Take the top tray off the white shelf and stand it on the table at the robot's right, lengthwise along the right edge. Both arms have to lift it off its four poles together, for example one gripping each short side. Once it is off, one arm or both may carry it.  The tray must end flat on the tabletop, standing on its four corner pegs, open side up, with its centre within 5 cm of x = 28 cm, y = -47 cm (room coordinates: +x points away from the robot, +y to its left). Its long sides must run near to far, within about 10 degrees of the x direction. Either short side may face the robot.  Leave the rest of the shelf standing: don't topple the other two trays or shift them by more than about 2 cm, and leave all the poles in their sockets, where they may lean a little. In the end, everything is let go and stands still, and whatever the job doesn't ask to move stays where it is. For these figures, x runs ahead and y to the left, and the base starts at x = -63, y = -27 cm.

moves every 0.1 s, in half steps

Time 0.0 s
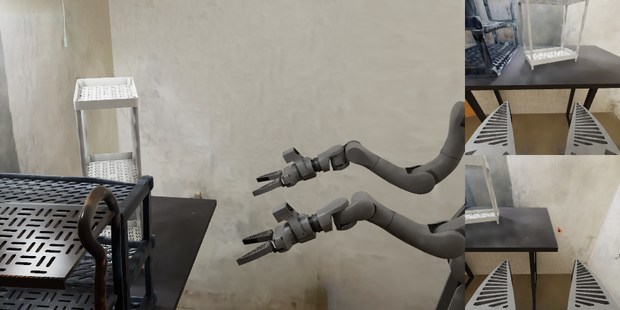C520 R522718749411543515515497599119e675700713 L506724631412546513516502599119e658699598 E500513

R500478498498496500500 L499476506502502500500 B500500502 E498501
R500454498496492501500 L495452511502504502500
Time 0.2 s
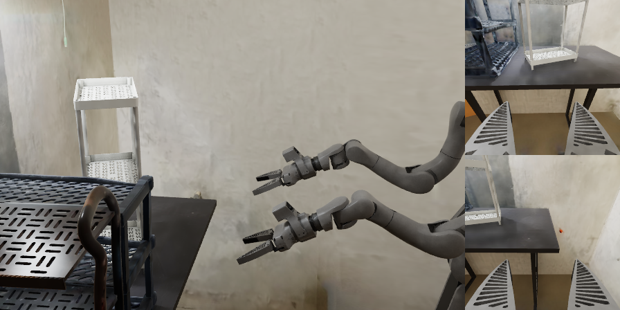C520 R522716748410542513513498599119e674699715 L506722632412546514516502599119e657699598 E500513

R502426500496488501500 L490420518503508504500
R504410497498484500500 L491406523503510504500
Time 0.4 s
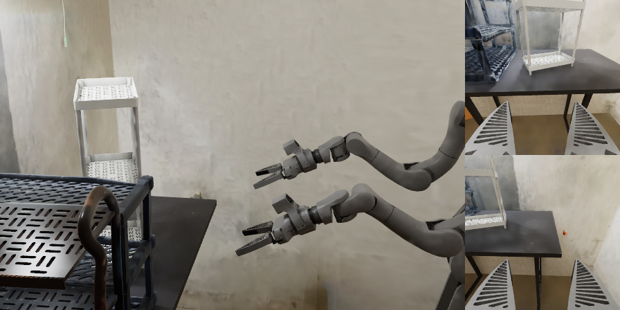C520 R522708747410542507508499600119e672698718 L505714633412545517519501598119e655697597 E500513

R506398497500480500492 L492390527503512504492
R506394499500478502492 L492386531501514504492
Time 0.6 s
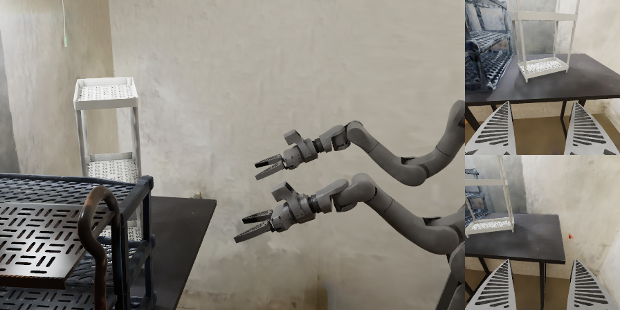C520 R522698745409542500500499600113e668696724 L505704636413545521523500597113e650694596 E500513

R508392501500478502492 L492382531501512504491
R512394498502480500500 L497384533501512504500
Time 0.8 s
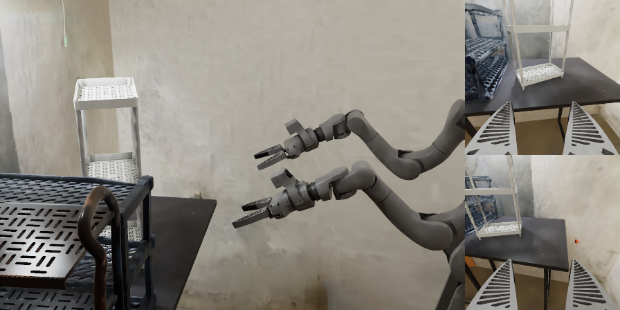C520 R523688744409541492491500600108e665692731 L504694639413544524527500596107e645690596 E500513

R514390498502480500493 L499382536501512504493
R516390496500478502495 L501382534501512504500
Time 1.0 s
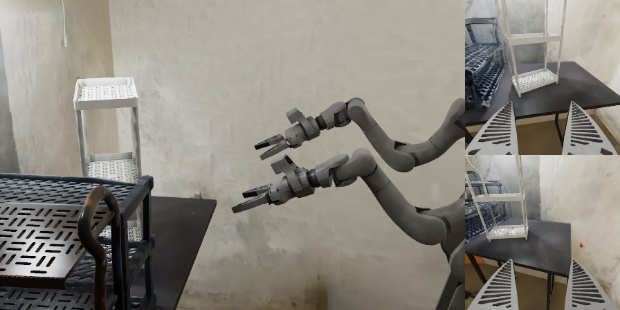C520 R524677743410541485483499599103e661687738 L505683643414543528531500595103e640685595 E500513

R520392495500478502493 L503382538503510506493
R522394497500478500495 L505386532501508504495
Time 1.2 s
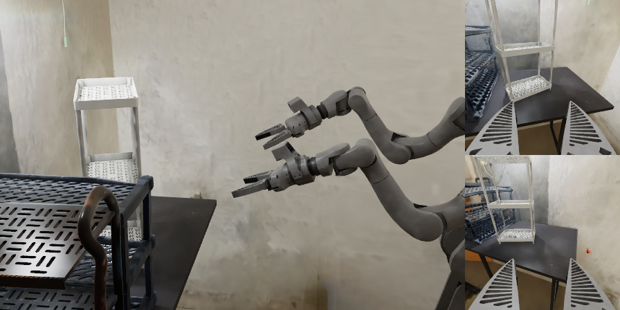C520 R526669741411540479477499597099e659683743 L505675647414541532535499594099e637682592 E500513

R525396494500478500493 L508380525498508502493e447388411
R528398498502480500500 L510364525497508505495e447378425
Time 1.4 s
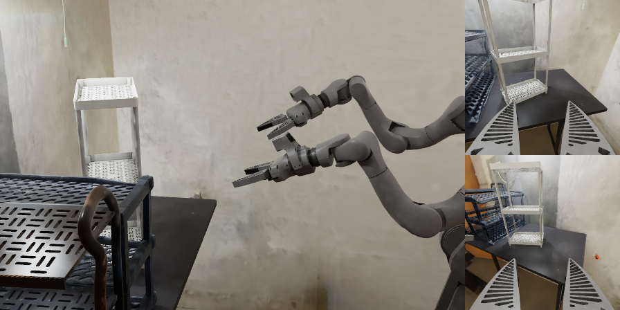C520 R528659738413540470467501595094e657676752 L506669651415540535538499593095e634675586 E500513

R529398502504480501493 L514352528497508505493e448378445
R532398497502478502495 L514348528499506506495e455384466
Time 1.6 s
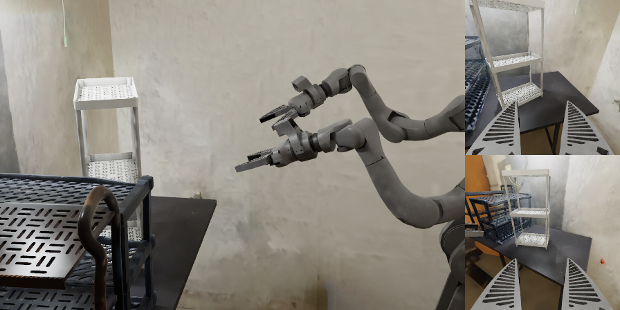C520 R532648737417541462458500591088e656666760 L509655657417540539542500591089e628663581 E500513

R533394491500478502493 L512356529501506508493e461398483
R533388487501478504500 L512374531501504508495
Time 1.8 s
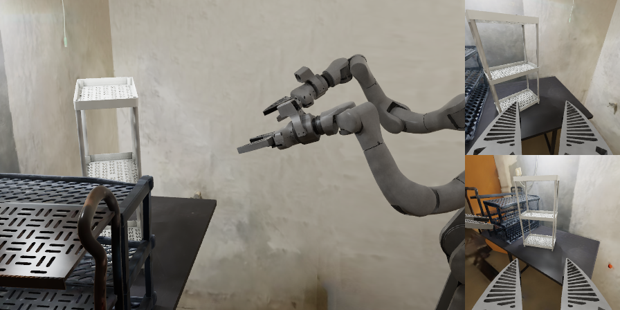C520 R536639735421541455451501587084e656658765 L510642660417538540544500590084e625654580 E500513

R536386483501476506493 L518388538501504506493
R538388482501476506495 L525394549501508504495e475422510
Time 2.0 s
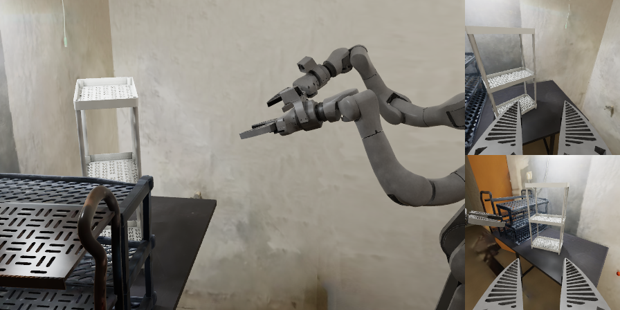C520 R540630732425541448443500582079e656650768 L513632665418537543546500589079e622647581 E500513

R542388482499478506493 L527394549501508504493e479422511
R546388481499478506500e513410533 L526390543503504506500
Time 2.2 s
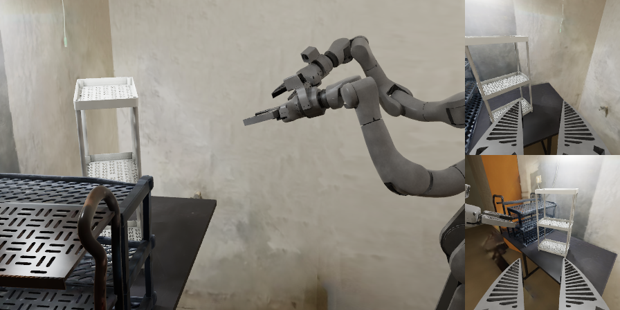C520 R544621729430540441436501577074e656642771 L515622669418536544548500588074e620640583 E500513

R549394475501476504493e516408530 L533394550503504506493
R550386485501478506496 L538402557501506506495e496408499
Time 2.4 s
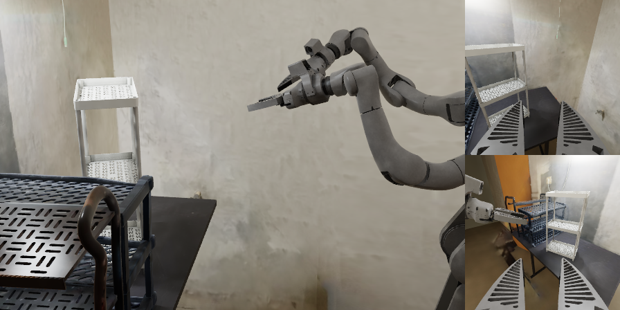C520 R548616727434541437431501573071e657636773 L518615673418535546549500587071e619635586 E500513

R555382478499476508493 L541404559501506506493e510378470
R557392476499476508495 L531390536505500505500
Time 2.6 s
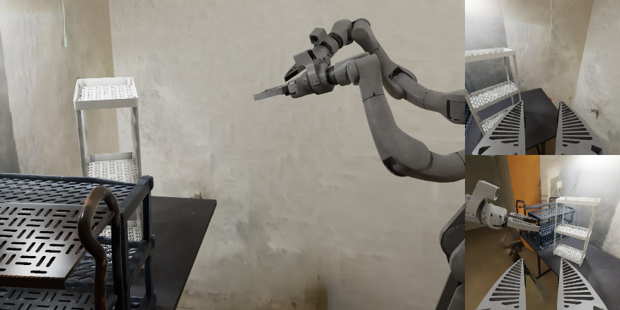C520 R555604723441540430423501564065e657626774 L523606682420535549552501585065e619621583 E500513

R555404474499478506493 L533390534505498505493
R553410472499480506500e512430502 L536400539503500506495e525390492
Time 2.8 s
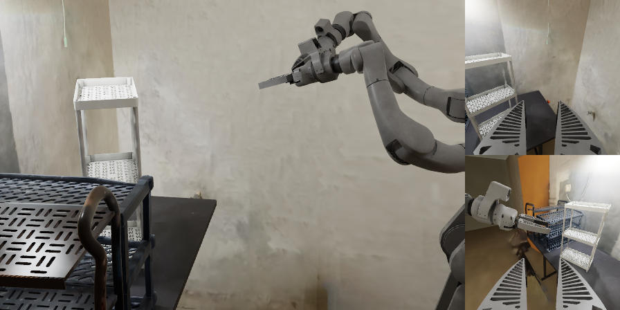C520 R561596720447539425419501558060e658620774 L527598687420534549552501585060e621611582 E500513

R545426475499482506493e526434510 L530408528505500507493
R542426486499486508495 L528422528505500505495
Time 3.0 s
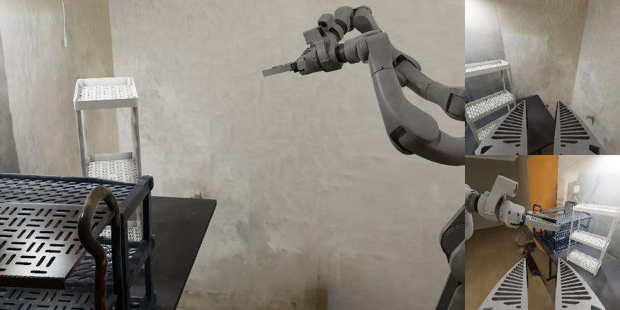C520 R565591718452539422415501553055e660615775 L530590690419532550553501585056e623603583 E500513

R526448496501494506500 L517464520e514456502
R510468501 L507476503
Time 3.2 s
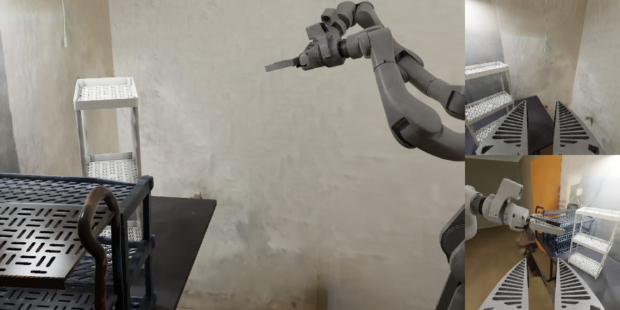C520 R567587717452538421415500552054e661611775 L531587692419531550552501585054e624600583 E500513

R504488499 L501490496
R502494500
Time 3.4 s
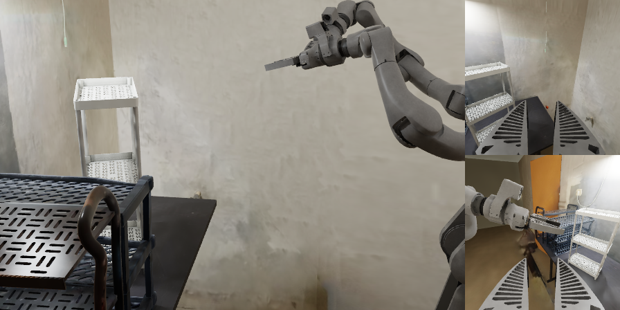C520 R567587717452538421415500552054e661611775 L531587691419531549552501585054e625599583 E500513

L505498503
L505500503
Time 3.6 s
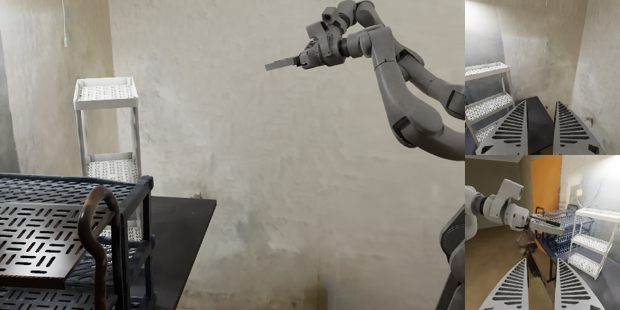C520 R567586717452538421414500552054e661611775 L531587691419531549552500585054e625599583 E500513

hold
hold
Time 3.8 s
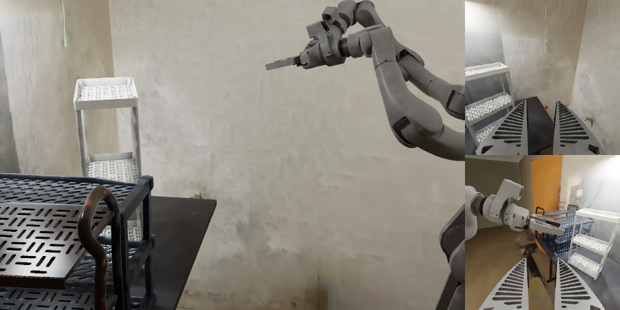C520 R567586717452538421414499552054e661611775 L532587691419531550552500585054e625599583 E500513

B505498504
B509496508
B514495511
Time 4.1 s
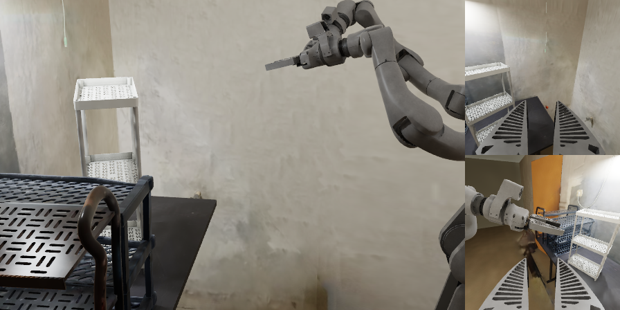C520 R567586717452538421414499551054e661611775 L531587691419531549552500585054e625599583 E500513

B518493513
B520492513
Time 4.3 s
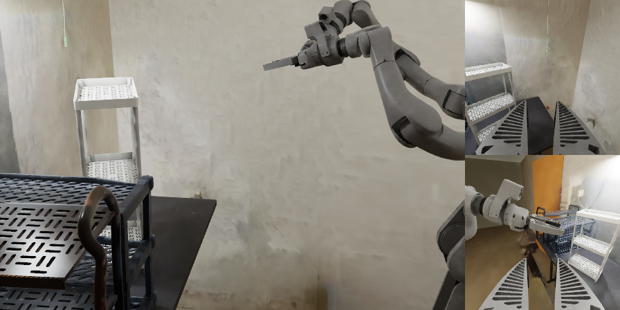C520 R565586717453538420414499550054e658611776 L530587690418531548551500586054e624599583 E500513

B521491514
B521491514
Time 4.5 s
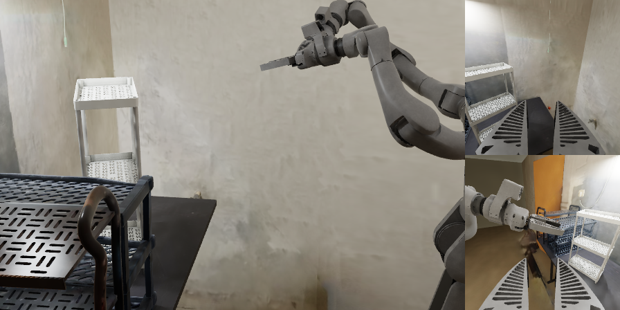C520 R562586717454538420413499549054e654611778 L527587690417531547550500587054e623599584 E500513

B521491514
B520491514
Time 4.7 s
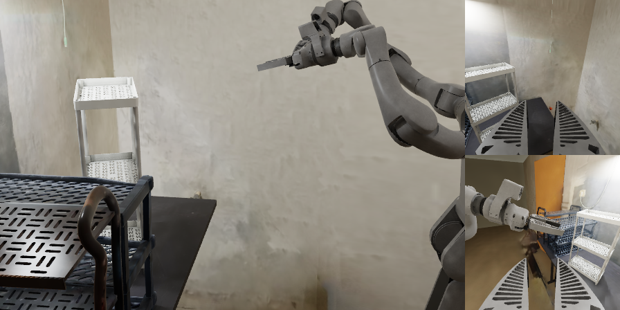C520 R558586717456538419412499547054e649611779 L524587689417531546548500588054e622599585 E500513

B520491513
B520491513
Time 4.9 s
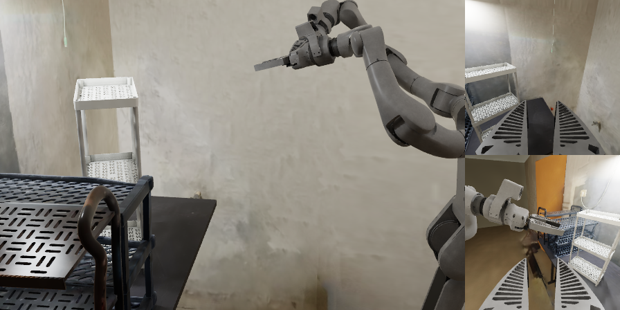C520 R555586717457538418411499546054e646611781 L521587689416531545547500588054e621599586 E500513

B521492513
B521492513
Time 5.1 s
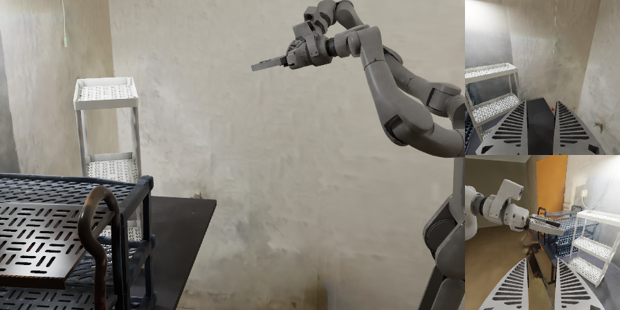C520 R552586717458538418411499545054e642611782 L519587689415531543546500589054e620599587 E500513

B521492514
B521491514
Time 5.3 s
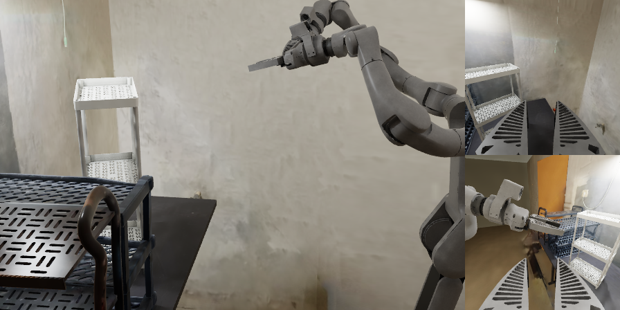C520 R549586717459538417410499544054e638611783 L516587688415531542545500590054e619599588 E500513

B521491514
B520491513
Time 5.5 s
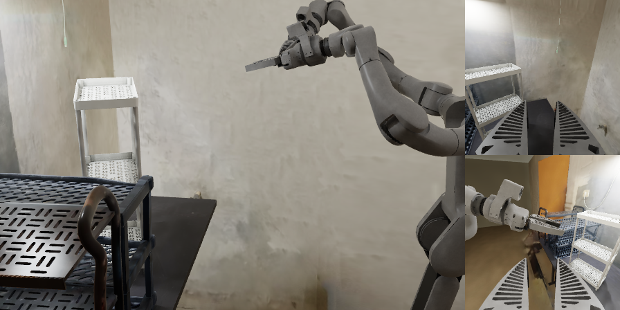C520 R547586717460538416409499543054e634611784 L514587687414531541543500590054e618599589 E500513

B520491513
B520491513
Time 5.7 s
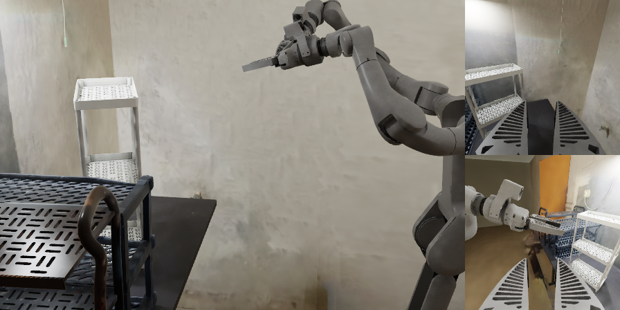C520 R544586717461538416409499541054e631611785 L512587687414531540542500591054e617599589 E500513

B520491514
B521491514
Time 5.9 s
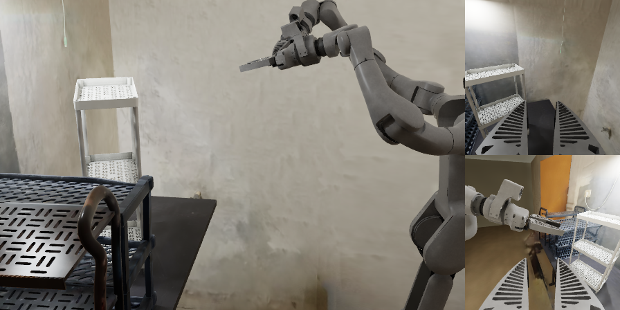C520 R541586716463538415408499540054e627611786 L509587686413531539541500591054e615599590 E500513

B521491514
B521491514
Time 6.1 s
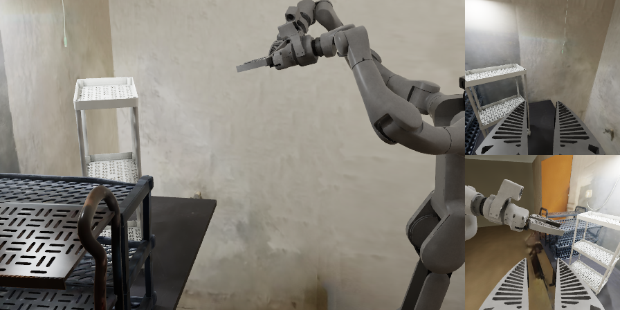C520 R538586716464538415408499539054e623611787 L507587685413531537540500592054e614599591 E500513

B521491513
B521491513
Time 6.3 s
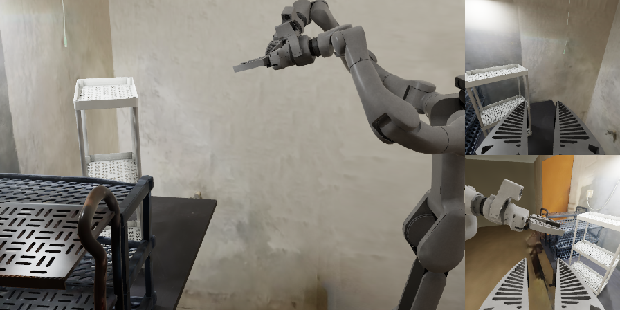C520 R535586716465538414407499537054e619611788 L504587685412531536538500592054e613599592 E500513

B520491513
B520491514
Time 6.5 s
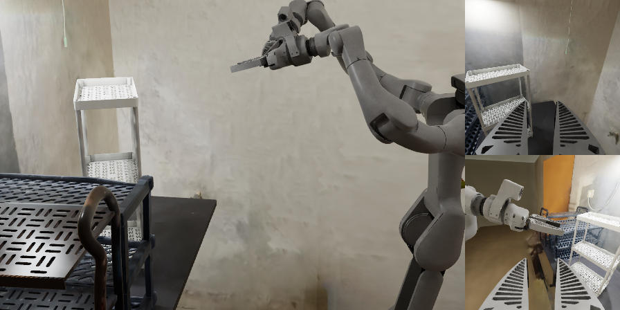C520 R533586716466538414407499537054e616611788 L502587684412531535537500593054e612599592 E500513

B520491514
B520491514
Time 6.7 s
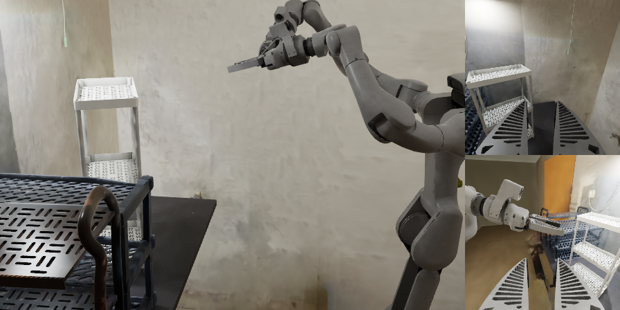C520 R529586715467538413406499535054e611611790 L499587683411531534536500593054e611599593 E500513

B521491513
B521491513
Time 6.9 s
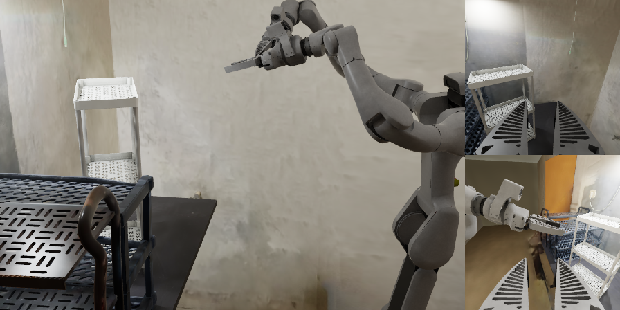C520 R527586715469538413406499534054e607611790 L497587683411531533534500594054e610599594 E500513

B521491513
B521491514
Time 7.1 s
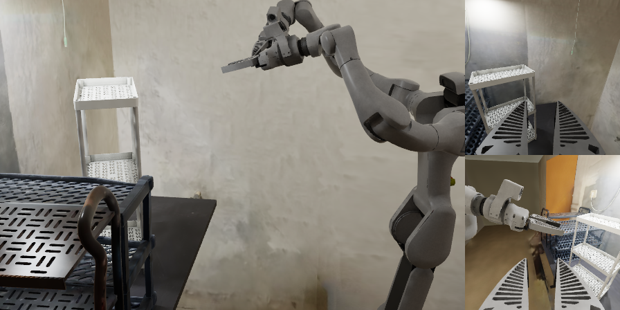C520 R524586715470538413405499532054e603611791 L494587682410531531533500594054e608599595 E500513

B520491514
B520491514
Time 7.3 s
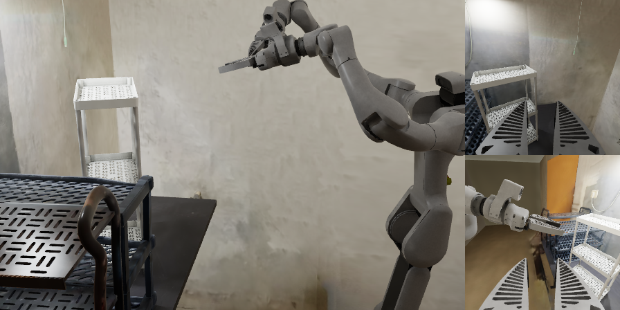C520 R521586714471538412405499531054e599611792 L492587681410531530532500595054e607599596 E500513

B520491513
B520491513
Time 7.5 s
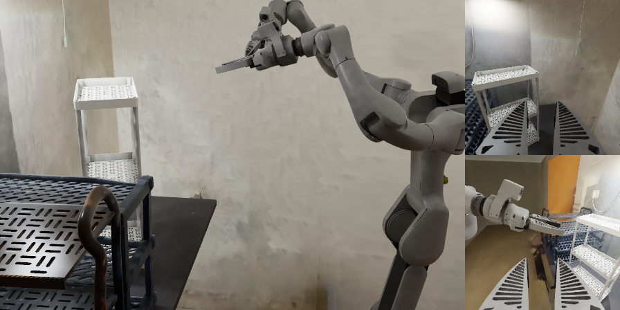C520 R518586714472538412405499530054e596611792 L490587680409531529530500595054e606599596 E500513

B520491513
B520491514
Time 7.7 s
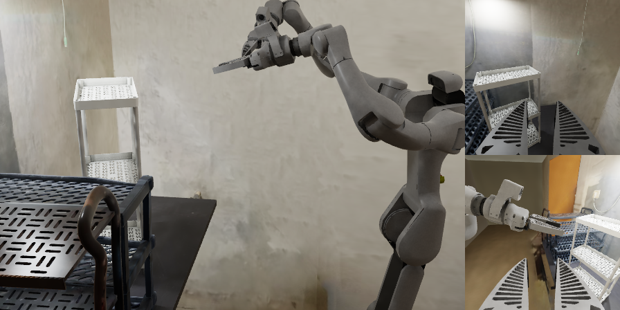C520 R515586713473538411404499528054e592611793 L487587679409531528529500596054e605599597 E500513

B520491514
B521491514
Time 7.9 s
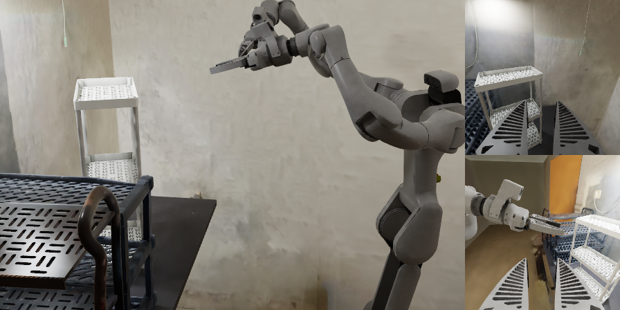C520 R512586712475538411404499527054e588611793 L485587678409531526528500596054e604599598 E500513

B521491513
B521491513
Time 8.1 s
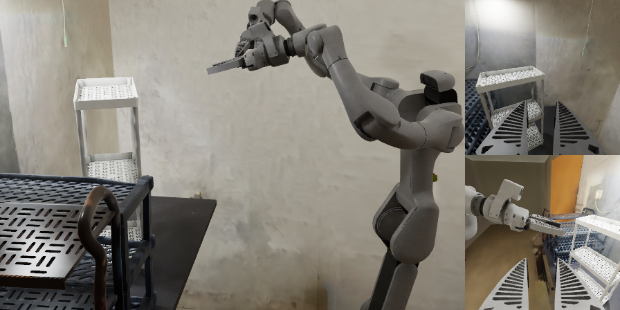C520 R510586712476538411403499526054e584611794 L483587677408531525527500596054e602599598 E500513

B521491513
B520491514
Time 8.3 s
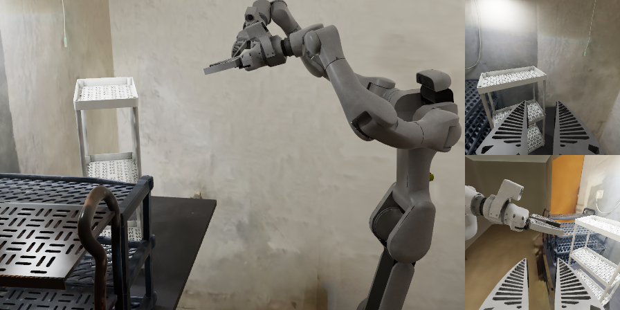C520 R507586711477538410403499525054e581611794 L481587676408531524526500597054e601599599 E500513

B520491514
B520491514
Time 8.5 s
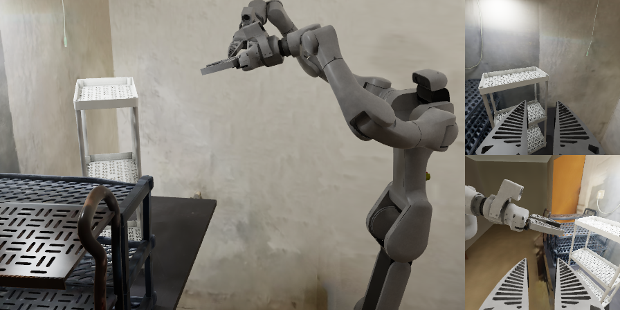C520 R504586710478538410403499523054e576611794 L478587675408531523524500597054e600599600 E500513

B520491513
B520491513
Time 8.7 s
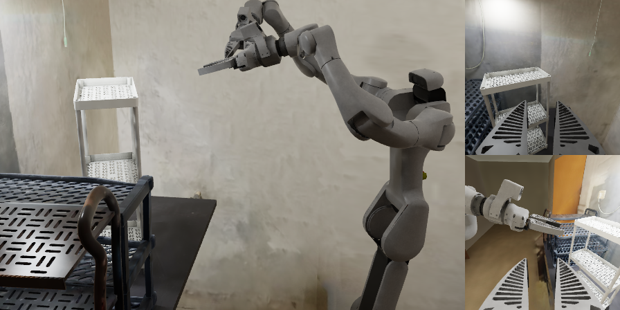C520 R501586710480538410402499522054e572611794 L476587674407531521523500597054e599599600 E500513

B520491513
B520491514
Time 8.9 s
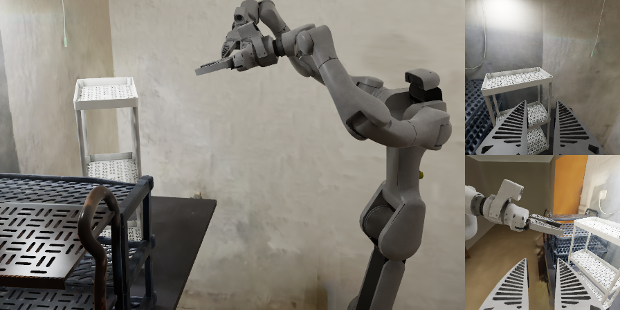C520 R498586709481538409402499520054e568611795 L473587673407531520521500598054e597599601 E500513

B520491514
B520491514
